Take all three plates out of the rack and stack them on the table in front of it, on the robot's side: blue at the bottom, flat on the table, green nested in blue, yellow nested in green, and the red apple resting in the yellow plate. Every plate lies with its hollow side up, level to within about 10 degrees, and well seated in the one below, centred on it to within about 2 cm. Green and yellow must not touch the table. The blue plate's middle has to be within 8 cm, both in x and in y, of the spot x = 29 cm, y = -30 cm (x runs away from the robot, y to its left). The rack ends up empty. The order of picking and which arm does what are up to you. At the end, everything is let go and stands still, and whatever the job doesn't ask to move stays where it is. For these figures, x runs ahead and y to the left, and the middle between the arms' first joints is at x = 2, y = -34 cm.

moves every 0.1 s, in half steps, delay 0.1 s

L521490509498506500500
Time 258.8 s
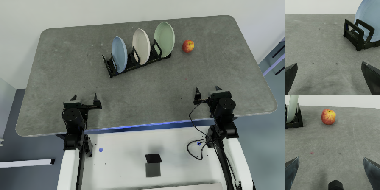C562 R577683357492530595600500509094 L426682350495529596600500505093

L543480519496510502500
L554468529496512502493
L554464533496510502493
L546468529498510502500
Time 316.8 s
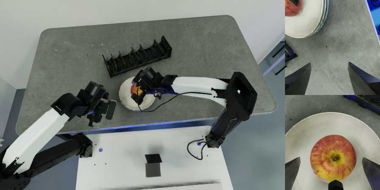C562 R493685357449579533556501583093 L453672331511589543468545417054

R560454470
R570464470
R572474474
R564482476
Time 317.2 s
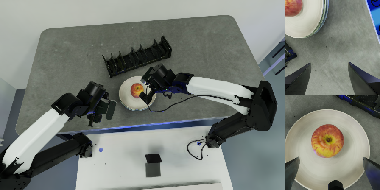C562 R505676353450579534558501582093 L453672331511589543468545417054

R553486479
R545492483
R537496486
R529498488
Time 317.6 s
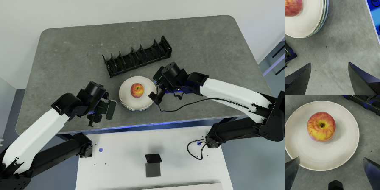C562 R514673351450580534558501582093 L453672331511589543468545417054

R525498488
R519500489
R517500491
R517500491
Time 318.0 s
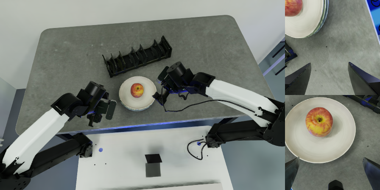C562 R517671350450580534558501582093 L453672331511589543468545417054

R517500491
R517500491
R512502493
R506502492
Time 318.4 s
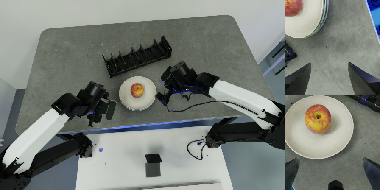C562 R519671349450580534558501582093 L453672331511589543468545417054

R502504494
R502504494
R502504494
R502504494
R500502496
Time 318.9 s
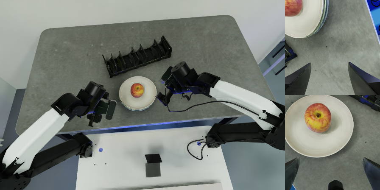C562 R520671349450580533557501582093 L453672331511589543468545417054

hold
hold
hold
hold
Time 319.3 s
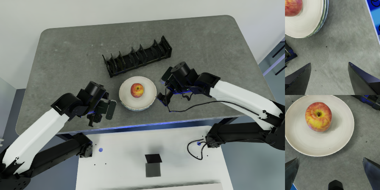C562 R520671349450580533557502582093 L453672331511589543468545417054

hold
hold
hold
hold
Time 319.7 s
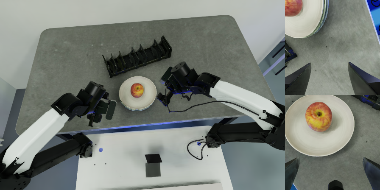C562 R520671348450580533557502582093 L453672331511589543468545417054

hold
hold
hold
hold
